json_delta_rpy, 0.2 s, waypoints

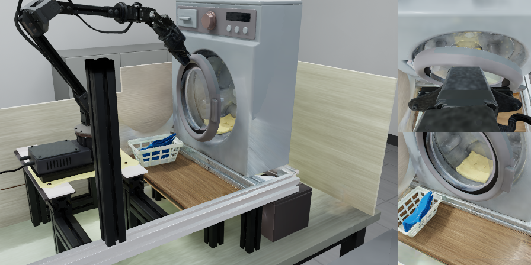R 270 22 324, 67 1 -74, 1 -100 0, 0. Camera -299 -882 497, 53 78 -33, 83 -56 0

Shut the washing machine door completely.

{"arm": {"position": {"x": 17.0, "y": -7.4, "z": 2.5}, "rotation": {"roll": 0.4, "pitch": -0.5, "yaw": -0.5}}}
